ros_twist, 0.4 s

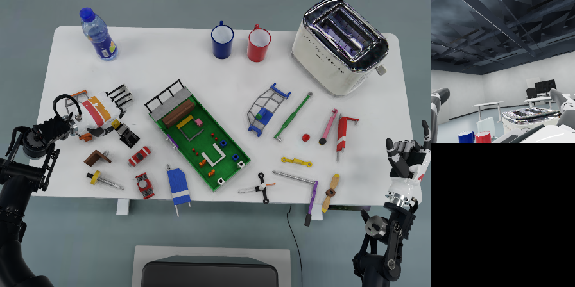R 463 -467 256, 78 35 52, 48 -86 -15, 105, tips -6 68 201, -8 195 210, -16 119 145, -37 123 145, -55 128 144. L 515 300 103, 8 -5 -100, 75 -65 9, 36, tips -16 115 185, -12 180 186, 1 134 131, 21 141 129, 39 150 128. Camera 182 -12 1023, 29 1 -96, 4 -100 0

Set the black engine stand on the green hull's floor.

right_twist: {linear: {x: 0.000, y: 0.000, z: 0.000}, angular: {x: 0.00, y: 0.00, z: 0.00}}
right_gripper: {position: 0.104}
right_thumb: {thumb_x: 0.000, thumb_y: 0.000, thumb_z: 0.000}
right_index: {index_x: 0.000, index_y: 0.000, index_z: 0.000}
right_middle: {middle_x: 0.000, middle_y: 0.000, middle_z: 0.000}
right_ring: {ring_x: 0.000, ring_y: 0.000, ring_z: 0.000}
right_little: {little_x: 0.000, little_y: 0.000, little_z: 0.000}
left_twist: {linear: {x: 0.000, y: -0.002, z: -0.014}, angular: {x: 0.02, y: 0.00, z: -0.01}}
left_gripper: {position: 0.000}
left_thumb: {thumb_x: 0.000, thumb_y: 0.019, thumb_z: -0.003}
left_index: {index_x: 0.002, index_y: -0.018, index_z: -0.006}
left_middle: {middle_x: 0.000, middle_y: 0.000, middle_z: 0.000}
left_ring: {ring_x: 0.000, ring_y: 0.000, ring_z: 0.000}
left_little: {little_x: 0.000, little_y: 0.000, little_z: 0.000}
